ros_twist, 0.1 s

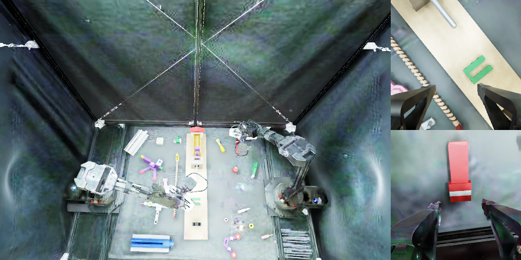R 330 -262 43, 5 -2 -100, 13 99 -1, 53. L -20 51 75, 25 -25 -94, -61 -79 4, 60. Camera -208 17 1216, 45 -1 -89, 2 -100 2

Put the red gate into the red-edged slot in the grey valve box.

right_twist: {linear: {x: -0.001, y: 0.002, z: -0.018}, angular: {x: 0.00, y: 0.00, z: 0.00}}
right_gripper: {position: 0.052}
left_twist: {linear: {x: 0.000, y: 0.000, z: 0.000}, angular: {x: 0.00, y: 0.00, z: 0.00}}
left_gripper: {position: 0.060}
